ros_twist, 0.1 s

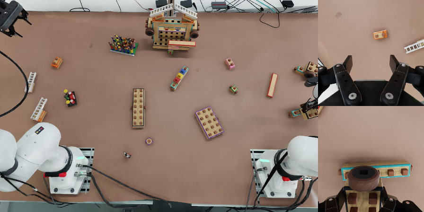R 268 -721 89, -15 -9 -99, 27 -96 5, 64. L 582 707 308, 14 -8 -99, -85 50 -16, 70. Camera -49 58 1044, 33 1 -95, 1 -100 -1

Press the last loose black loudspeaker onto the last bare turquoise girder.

right_twist: {linear: {x: 0.003, y: -0.002, z: 0.005}, angular: {x: 0.01, y: -0.01, z: -0.05}}
right_gripper: {position: 0.023}
left_twist: {linear: {x: 0.000, y: 0.000, z: 0.000}, angular: {x: 0.00, y: 0.00, z: 0.00}}
left_gripper: {position: 0.070}
